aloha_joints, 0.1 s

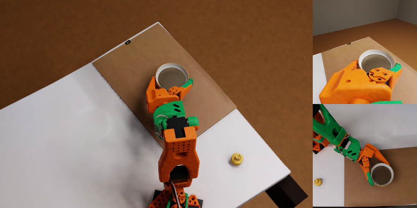R joints -20 11 60 -49 -90, 257 87 47, 87 32 -37, 33 -94 -5, 73. Camera -204 3 859, 44 9 -89, 21 -98 0
[-0.349, 0.185, 1.050, -0.857, -1.569, 0.63]

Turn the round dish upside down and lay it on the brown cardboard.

[-0.347, 0.189, 1.051, -0.864, -1.553, 0.51]
